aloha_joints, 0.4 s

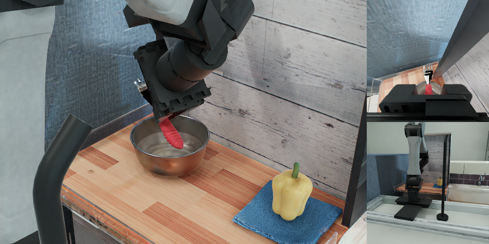R joints 6 100 61 -23 -44 -55, 363 132 69, 26 72 -64, 95 -31 3, 16. Camera -150 -364 487, 64 57 -51, 67 -75 0
[0.112, 1.750, 1.064, -0.403, -0.759, -0.958, 0.21]

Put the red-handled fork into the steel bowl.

[0.101, 1.810, 0.998, -0.329, -0.774, -0.967, 0.00]
